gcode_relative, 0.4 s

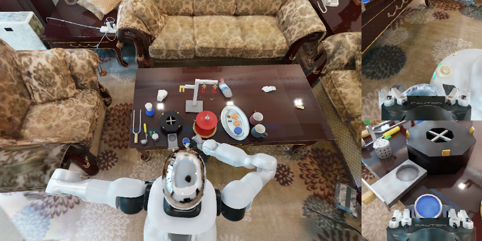R 487 -10 28, 43 51 -74, 77 -64 0, 55. L 126 214 -15, 30 -63 -71, -91 -42 0, 81. Camera -91 8 1405, 48 2 -87, 6 -100 1

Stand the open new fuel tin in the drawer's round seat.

T1 G91 G1 X7.4 Y38.6 Z26.8 A-0.1 B0.1 C-0.1 S13.7
T2 G91 G1 X52.0 Y0.9 Z65.7 A0.4 B0.5 C2.2 S81.6
